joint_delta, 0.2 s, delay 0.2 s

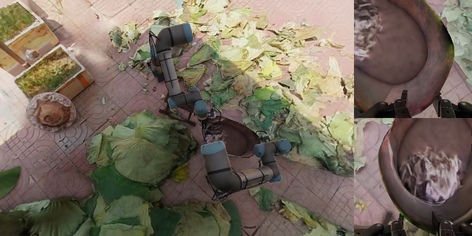R joints 171 -64 94 -127 -80 107, -78 130 309, -15 16 -98, 42 90 8, 45. L joints -104 -106 136 -115 -84 -273, -329 466 305, 6 -13 -99, -98 19 -8, 43. Camera 295 418 1712, -14 -29 -95, -90 44 0

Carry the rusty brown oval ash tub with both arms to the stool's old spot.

R502508512466496501460 L505521512466496506461
